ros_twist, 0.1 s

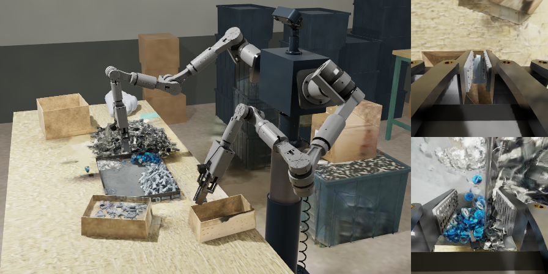R 589 -308 75, -9 0 -100, 0 -100 0, 47. L 468 323 104, 44 -2 -90, -4 -100 0, 12. Camera 942 1674 845, -32 -88 -34, -94 35 0

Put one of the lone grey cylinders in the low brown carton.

right_twist: {linear: {x: 0.000, y: 0.000, z: 0.000}, angular: {x: 0.00, y: 0.00, z: 0.00}}
right_gripper: {position: 0.047}
left_twist: {linear: {x: -0.038, y: 0.114, z: 0.002}, angular: {x: 0.03, y: 0.00, z: 0.51}}
left_gripper: {position: 0.008}
